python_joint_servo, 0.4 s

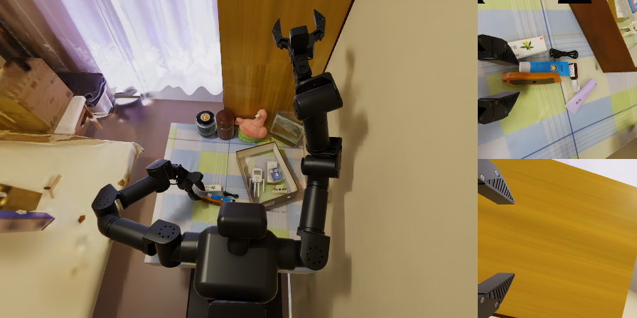R joints -104 -12 25 -73 -27 67 -8, 708 -151 893, 99 10 13, 6 -96 27, 108. L joints -64 73 -86 -114 17 18 -60, 337 212 94, -10 -41 -91, -97 24 0, 46. Camera -119 11 1429, 45 0 -89, 5 -100 2
right.servo_j([-1.808, -0.214, 0.439, -1.280, -0.475, 1.168, -0.142])
right.gripper.move(0.108)
left.servo_j([-1.123, 1.282, -1.494, -1.987, 0.294, 0.309, -1.050])
left.gripper.move(0.046)

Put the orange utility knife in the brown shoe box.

left.servo_j([-1.101, 1.270, -1.506, -1.960, 0.290, 0.300, -1.021])
